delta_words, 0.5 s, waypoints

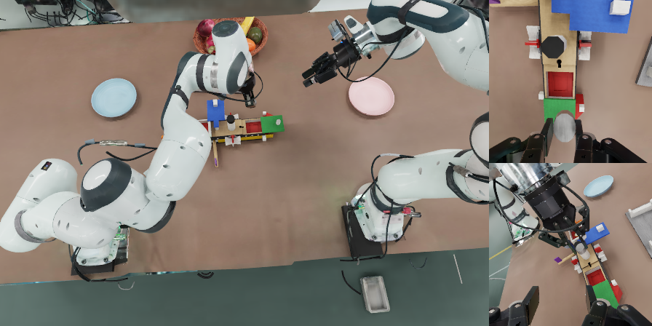R 198 793 578, -77 59 -24, 9 48 87, 54. L 23 908 569, 22 98 0, -14 3 99, 25. Camera 1121, 0 94 34, 100 1 0

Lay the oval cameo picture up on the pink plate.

R left 56 up 4 away 30 tipnear 36 cw 15 tipleft 7 open 1 L left 49 up 92 away 20 tipnear 4 ccw 6 tipright 41 close 25
